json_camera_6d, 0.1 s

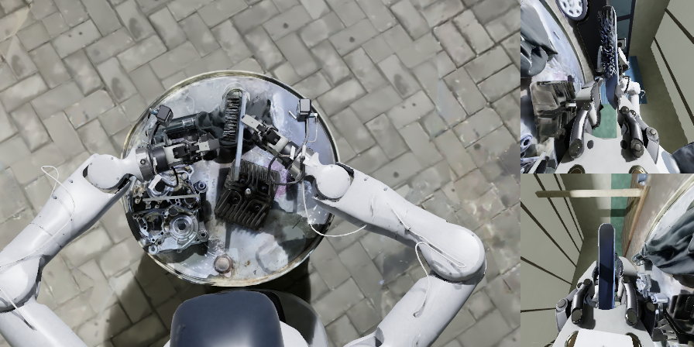R -33 -121 1173, -79 -61 10, 0 17 99, 31. L -106 -67 1166, 96 -27 11, 9 -10 -99, 17. Camera 1331, 0 -17 -98
{"right": {"position": [-0.033, -0.121, 1.173], "rotation": [0.619, -0.774, 0.132, -0.001, 0.167, 0.986], "gripper": 0.031}, "left": {"position": [-0.106, -0.067, 1.166], "rotation": [-0.282, -0.957, 0.070, 0.087, -0.098, -0.991], "gripper": 0.017}}

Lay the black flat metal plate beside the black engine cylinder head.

{"right": {"position": [-0.033, -0.121, 1.173], "rotation": [0.620, -0.774, 0.132, -0.001, 0.167, 0.986], "gripper": 0.000}, "left": {"position": [-0.097, -0.066, 1.163], "rotation": [-0.345, -0.926, 0.153, 0.002, -0.163, -0.987], "gripper": 0.018}}
